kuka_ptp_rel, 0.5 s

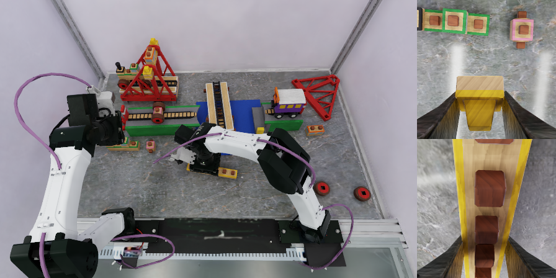R joints 57 124 94 -59 0 -22, 214 9 29, 1 1 -100, 98 -17 0, 31. L joints 6 61 61 -50 2 2, 268 329 201, 64 4 -77, 6 -100 0, 31. Camera -110 4 850, 49 3 -87, 1 -100 -3

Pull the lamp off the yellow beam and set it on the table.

R: PTP_REL {A1 0.17, A2 0.40, A3 -0.72, A4 1.08, A5 -0.11, A6 -0.10}
R: GRIP(17.5)
L: GRIP(17.0)
